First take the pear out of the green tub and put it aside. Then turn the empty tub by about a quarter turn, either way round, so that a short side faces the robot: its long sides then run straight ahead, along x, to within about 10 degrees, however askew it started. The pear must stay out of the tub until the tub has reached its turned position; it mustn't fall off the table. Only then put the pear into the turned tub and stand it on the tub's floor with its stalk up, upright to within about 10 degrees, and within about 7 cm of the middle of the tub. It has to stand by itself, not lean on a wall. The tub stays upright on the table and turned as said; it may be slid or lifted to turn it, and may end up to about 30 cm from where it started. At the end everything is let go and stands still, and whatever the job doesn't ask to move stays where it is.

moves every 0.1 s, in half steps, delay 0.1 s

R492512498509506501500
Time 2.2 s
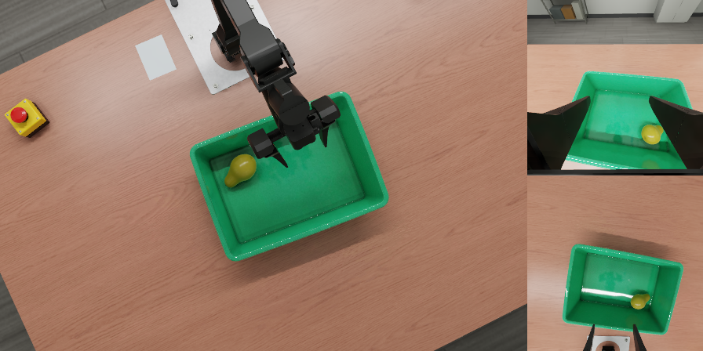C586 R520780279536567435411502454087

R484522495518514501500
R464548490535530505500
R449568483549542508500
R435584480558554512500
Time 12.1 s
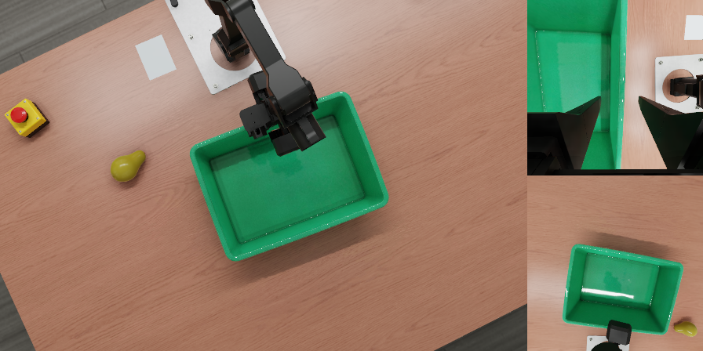C586 R501808303479598495463496593055

R500508500
R499518502
R498534503
R498544503
R498546503
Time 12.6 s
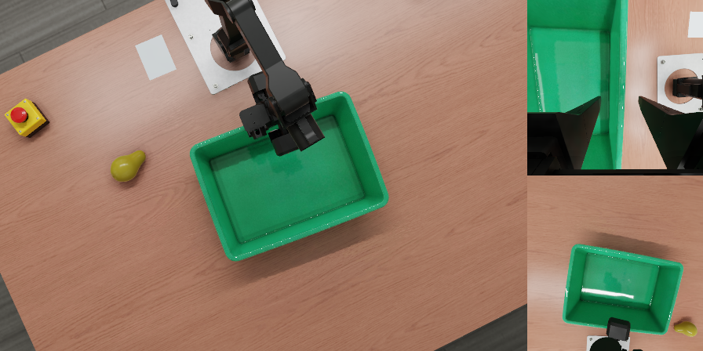C586 R501812304479598495463496593055

R499542502
R500530500500502500485
R499520502500502500485
R500508500500500500460
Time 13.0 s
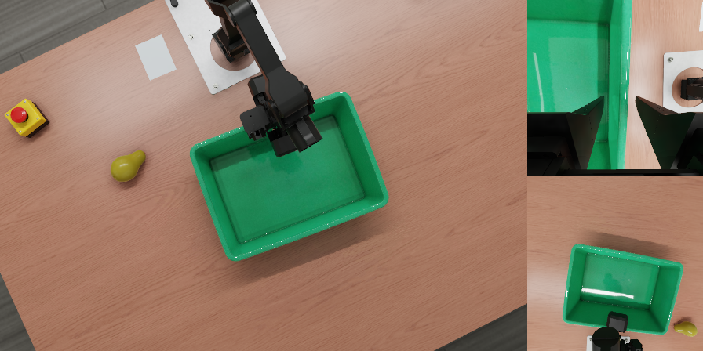C586 R500820304479598495464497593039

R500502500500500500468
R500500500500500500472
R500500500500500500487
R499500502500500500487
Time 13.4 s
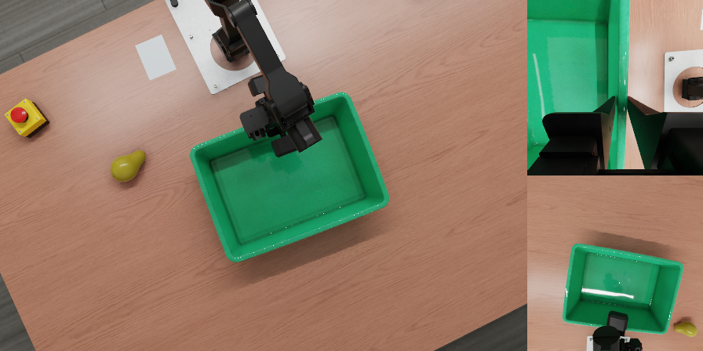C586 R500820304479598495464497593013

R500500500500500500487
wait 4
R495496497500496500490
R490492497500494500490
R473490486501482498490
R459486475499472497490
R436488459501456498490
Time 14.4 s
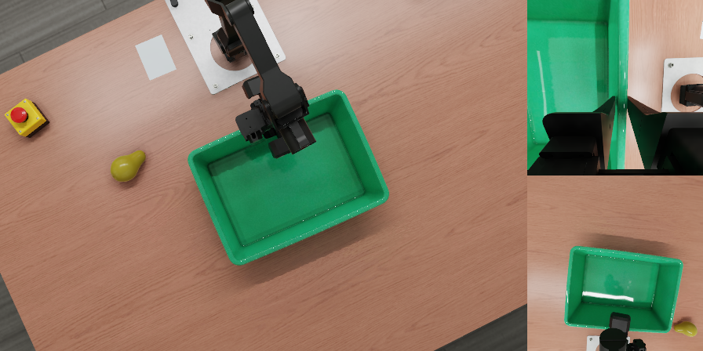C586 R497819302480598494457496590013

R428490445500444500490
R426492429500436500490
R432494419500430500490
R444498408500428500490
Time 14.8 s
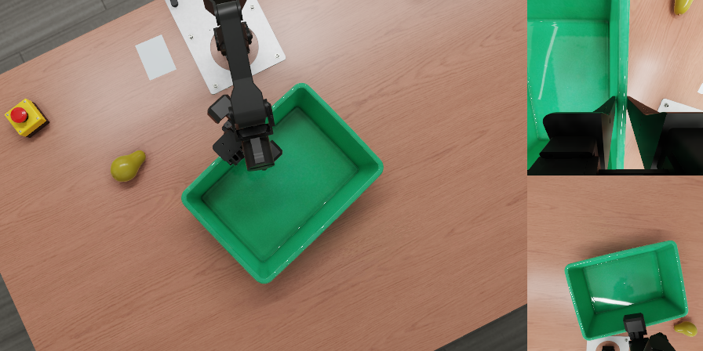C586 R483817290485598488426497567013

R453498399498426499490
R472496392498426499490
R484496390500426500490
R506496389500426500490
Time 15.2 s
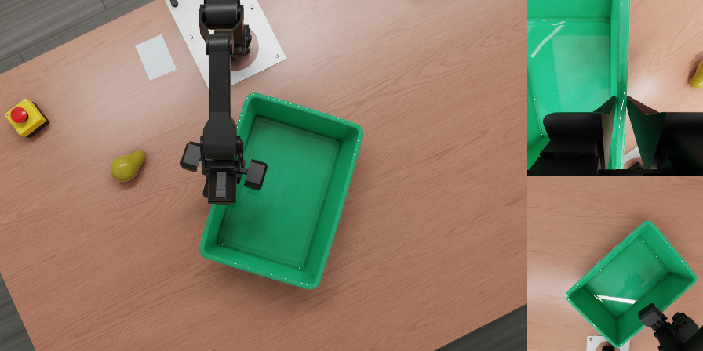C586 R475817270495598483403499522013

R518496389498428499490
R533498399500432500490
R542500406500438500490
R541502429498452499490
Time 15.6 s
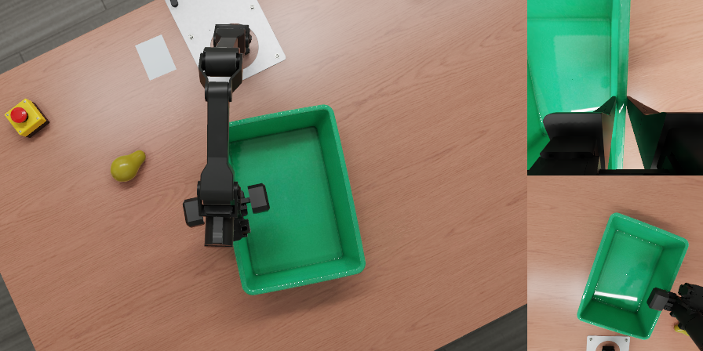C586 R479818249505599484403501474013

R534504448498464499490
R519504472500480500490
R508502486500492500490
hold
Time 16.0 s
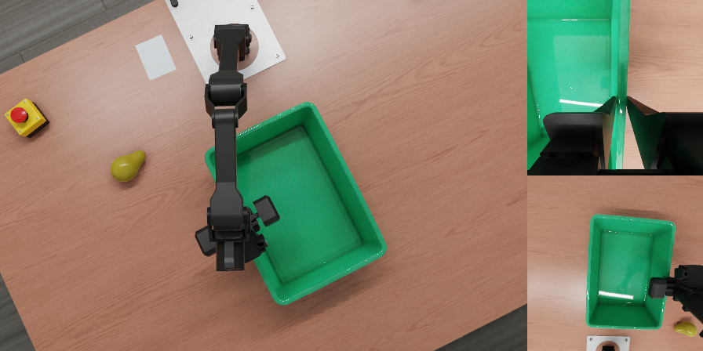C586 R485819240510598486411502454013

hold
hold
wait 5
R502500501500498500537
R500498500500498500537
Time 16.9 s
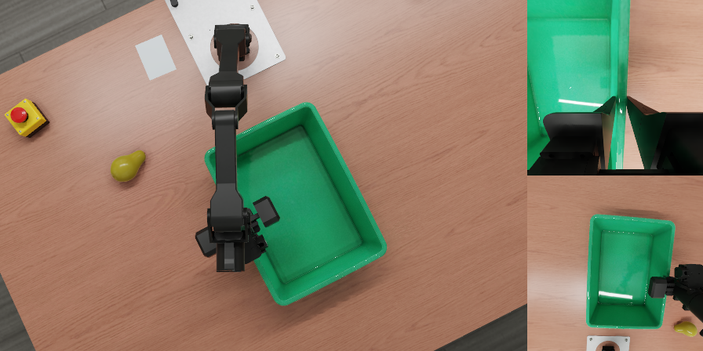C586 R485819239510599486411502454015

R497484501496500500533
R497470501493502500512
R482460515486508501500
R464452529478516498500
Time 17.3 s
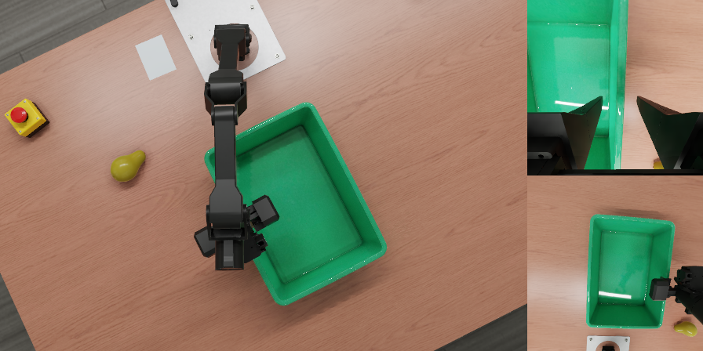C586 R485815240509598482412500453050

R434466551468530499500
R412484568463538499500
R399500579462546501500
R394504583461548500500
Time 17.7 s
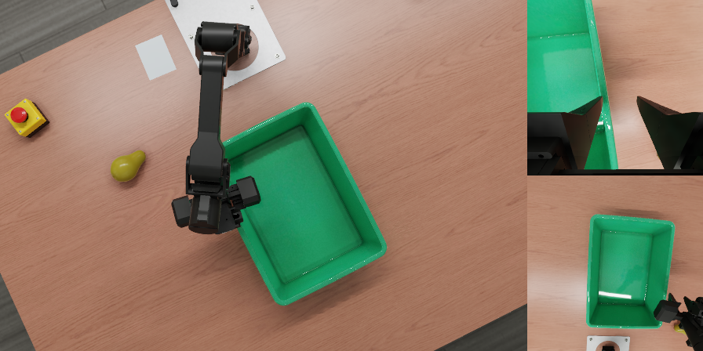C586 R471809250503591459404492474050

R394506583460550501500
R393506585460552501500
R393510585460554501500
R393514585458556503500
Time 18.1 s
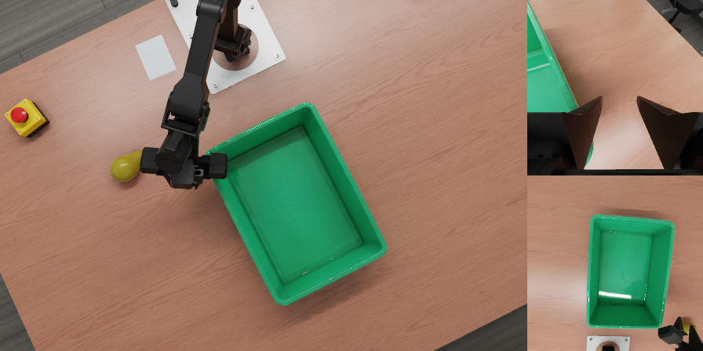C586 R449810267483576437401489513050

R399532582459554506518
R404546578458550507518
R416560569463544508524
R425562562464540509513
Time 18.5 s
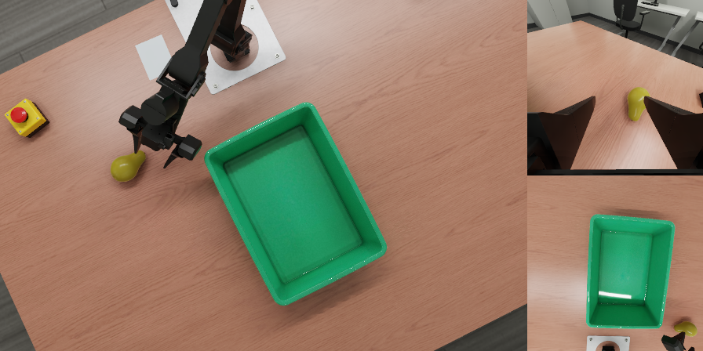C586 R429817283455555429414494550074

R451548543474528508510
R468532530485518505500
R487514511493508503500
R494508506
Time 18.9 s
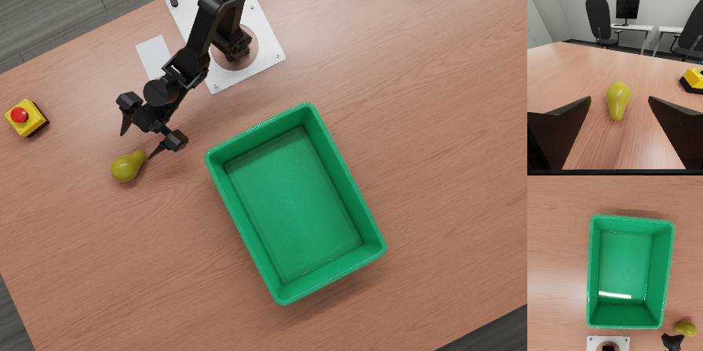C586 R420824290440541431424499565085

R502504501
R502504501
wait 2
R494510494
R489516487
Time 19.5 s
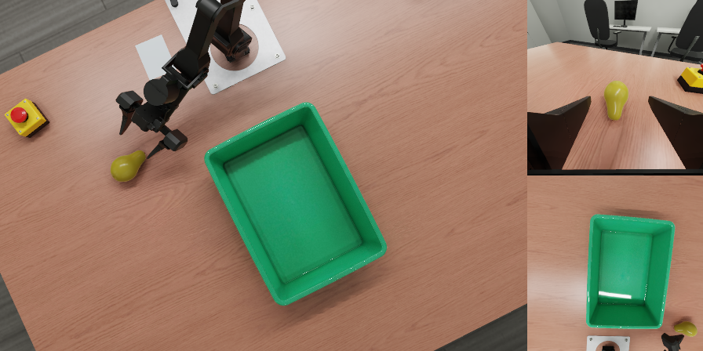C586 R419825290440540431425499566085

R476530469
R468542457498498499500
R463548449
R461548448
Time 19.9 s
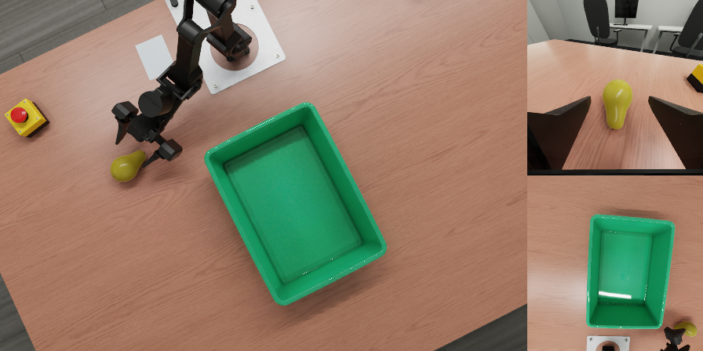C586 R415832284440541431424499565085

R468538457
R474526466
R482512480500500500494
R488506488500500500494
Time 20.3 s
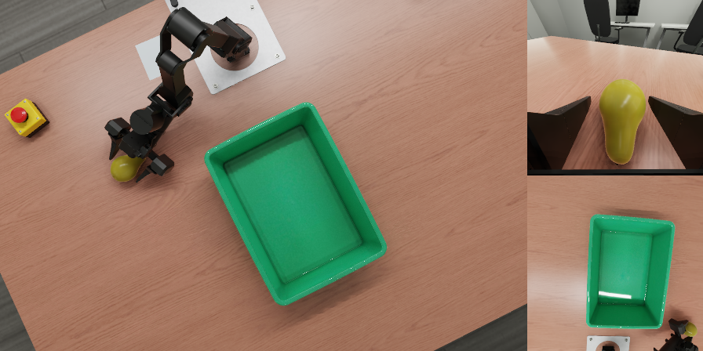C586 R409839276441541430424500565083

R496502495500500500468
R498502499500500500474
R498500499500500500482
R498500499500500500491
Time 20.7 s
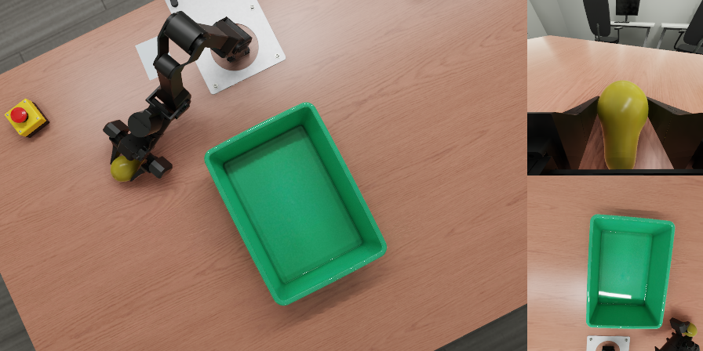C586 R408840275441541431424500565059

R498498499500500500492
R500500500500500500492
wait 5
R501484498
R504468498498500499490
R519436495490504485490
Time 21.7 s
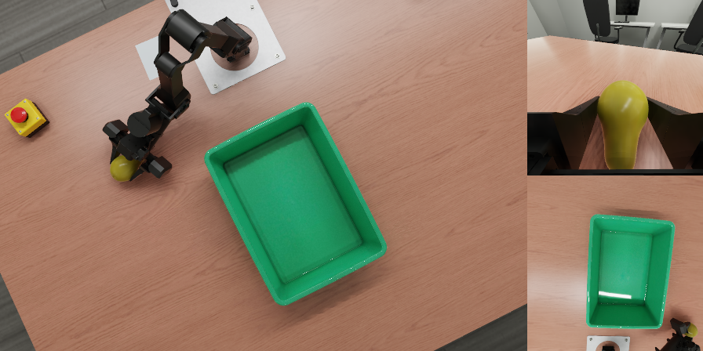C586 R408838275441541431424500565058

R533412492482506473490
R555398486471508455490
R570394484465510442490
R586398482464512432490
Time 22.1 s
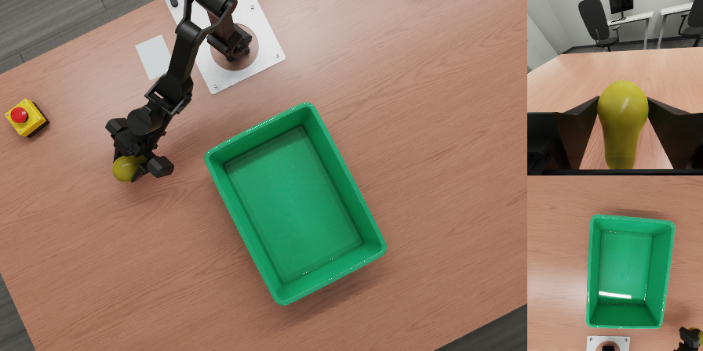C586 R416821273446544428431526567058

R591406480466510428490
R603432476470508426490
R613454475473506425490
R627476472481504423490
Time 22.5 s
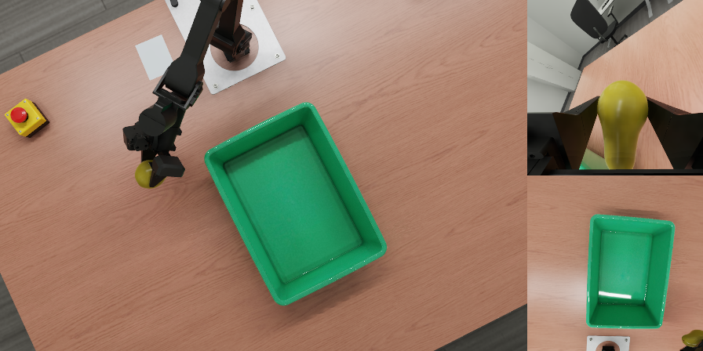C586 R435805269464550422461568562058

R632490470485502423490
R637496471491502422490
R637498471497504424490
R637496471503506425490
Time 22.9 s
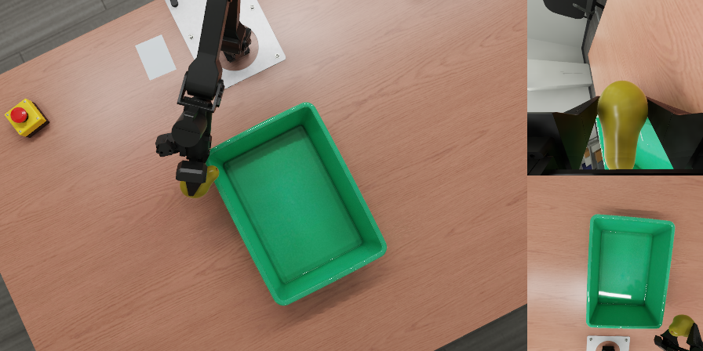C586 R462803263489556418504583556058

R637496471508506425490
R634498471514508427490
R636498472518510427490
R629516473525516431490
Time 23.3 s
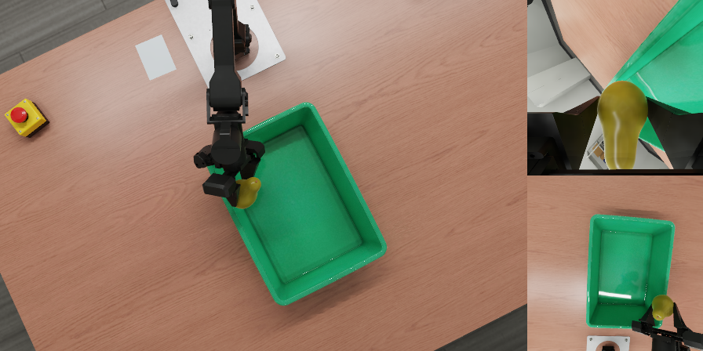C586 R489802257513562422546565560058

R621532473529520433490
R602562478530524439490
R589578481530526443490
R561596488524520461490
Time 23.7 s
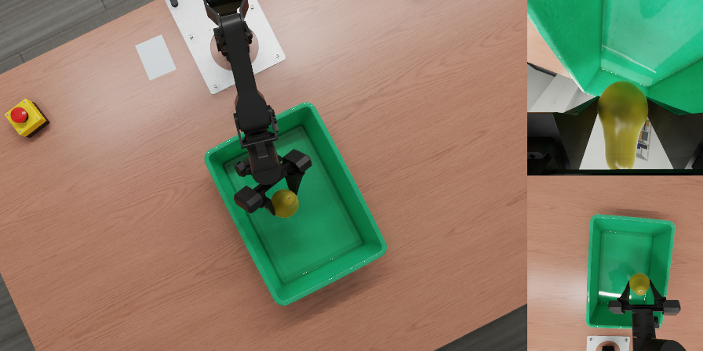C586 R511811253530566431577526558058

R541602494518514474490
R517596499509506489490
R505588499503504495490
R501562498
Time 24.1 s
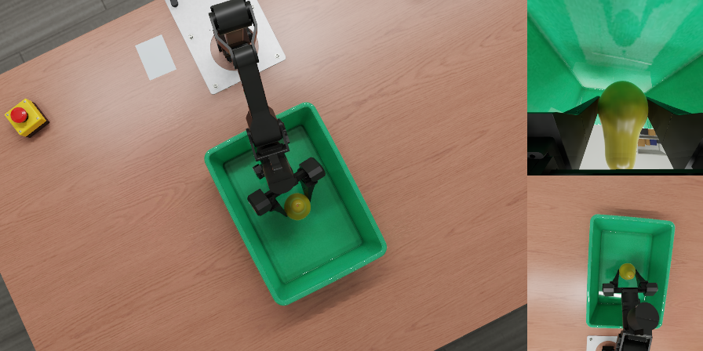C586 R518830252534569436585507553058

R500542500
R500516500
R499506502
hold
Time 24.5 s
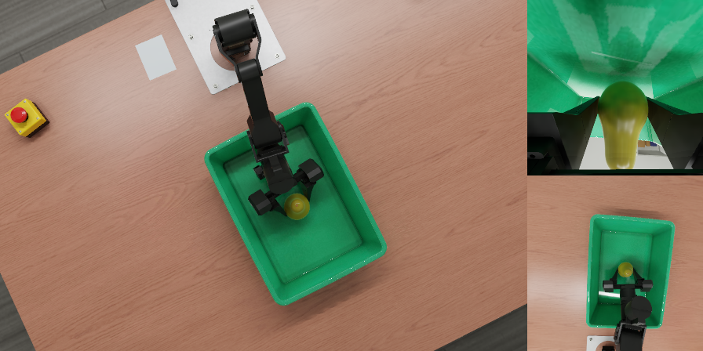C586 R518837252534568436585507553058

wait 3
R500504500
R500506500
R499506497
R500506500
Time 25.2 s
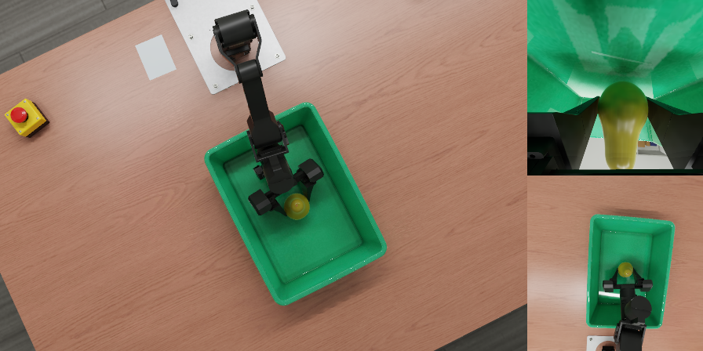C586 R518838252534568435585507553058

R500510500
R500506500
R500508500
R500508500
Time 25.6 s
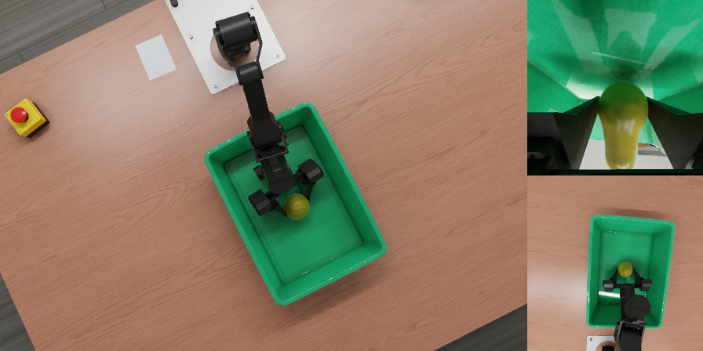C586 R518839252534568435585507553058

R500508500
R500508500
R500508500
R499510502
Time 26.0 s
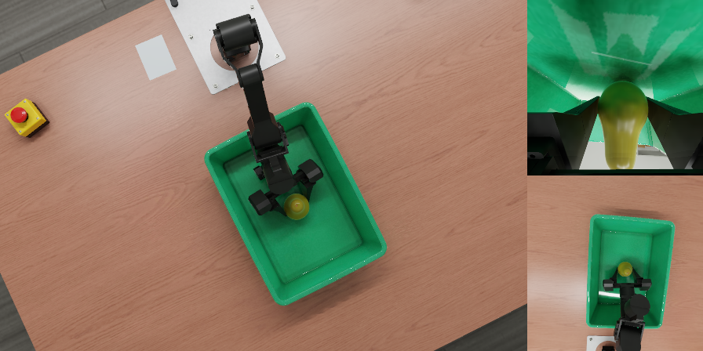C586 R518841252534568435585507553058

R500506500
R499510502
R499512502
R499512502
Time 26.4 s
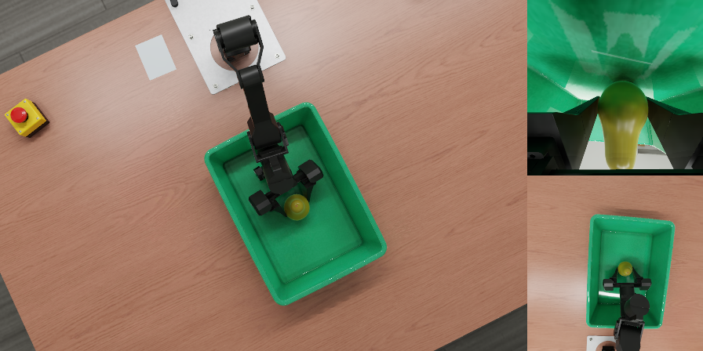C586 R518841251535567434585507552058

R500500500500500500490
R500500500
R499504502
R499506502
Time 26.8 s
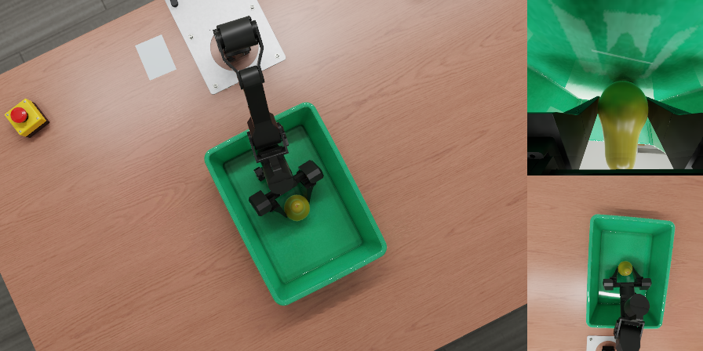C586 R519841251535567434585508552058

R499506502
R499506502502500501529
R500502500500500500529
R499504502500500500521
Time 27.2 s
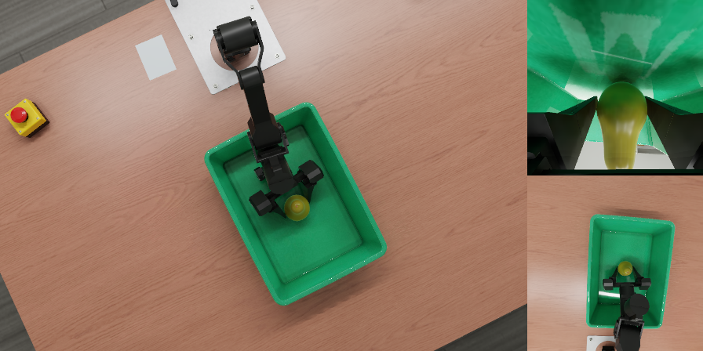C586 R519842251535567435585507553076

hold
hold
hold
R498488503
R495480509
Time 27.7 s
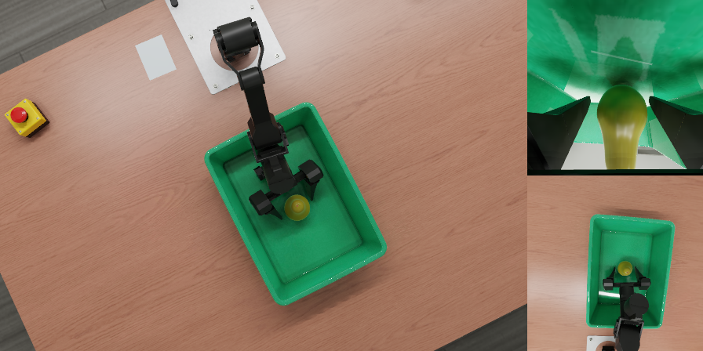C586 R519842252535567435585507553086

R490454520
R485436528
R482410534
R482396538
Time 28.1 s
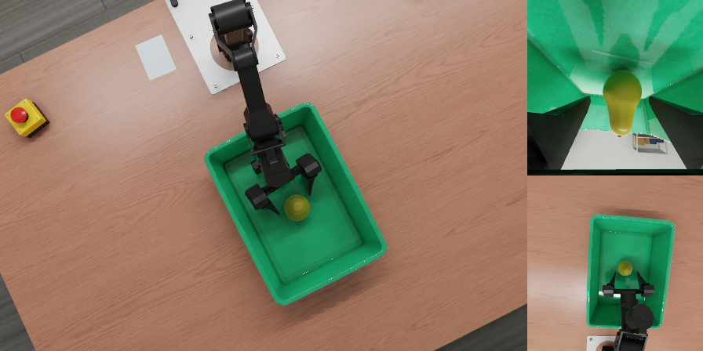C586 R516831256534567435585507552086

R483388536
R482392534
R487422525
R492450516
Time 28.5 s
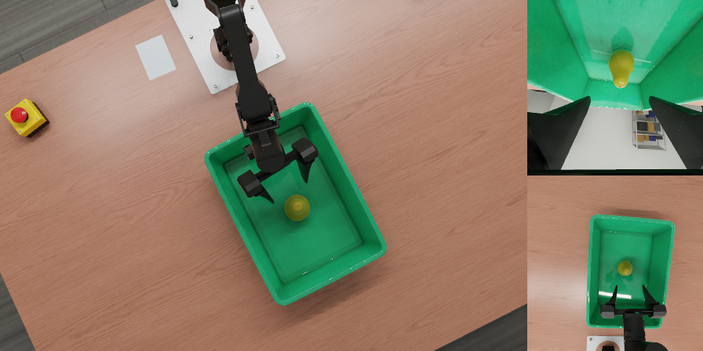C586 R513811262534567434585507552086

R498480508
R499492502
hold
hold
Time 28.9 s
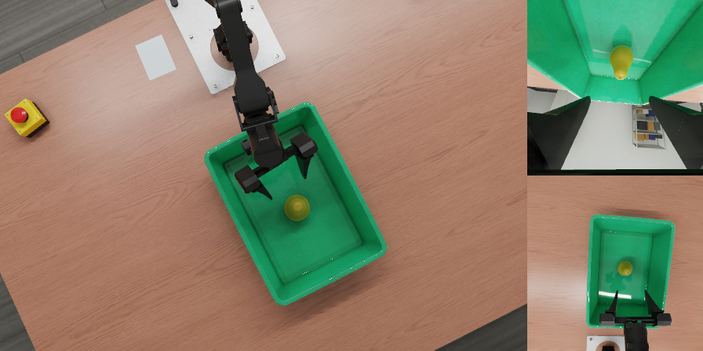C586 R512806263534567434585507552086

hold
hold
hold
hold
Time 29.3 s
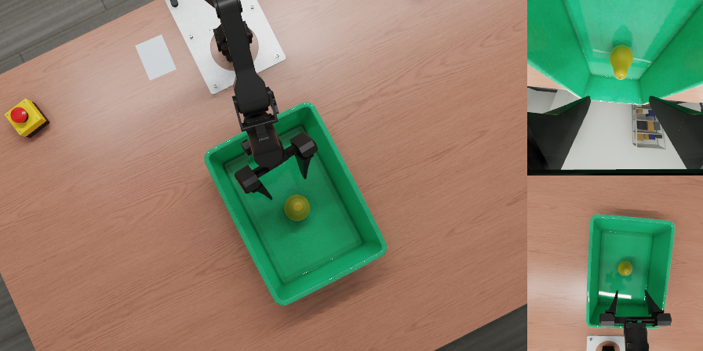C586 R512806263534567434585507552086

hold
hold
hold
hold
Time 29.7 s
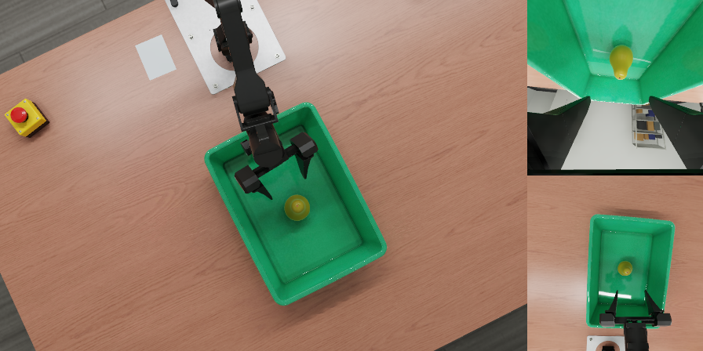C586 R512806263535567434585507552086

hold
hold
hold
hold
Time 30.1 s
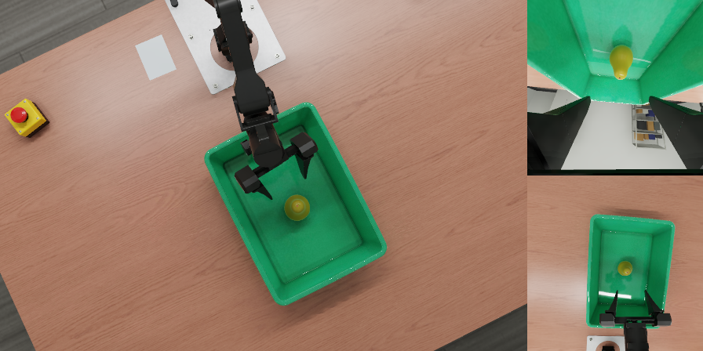C586 R512806263535567434585507552086

done
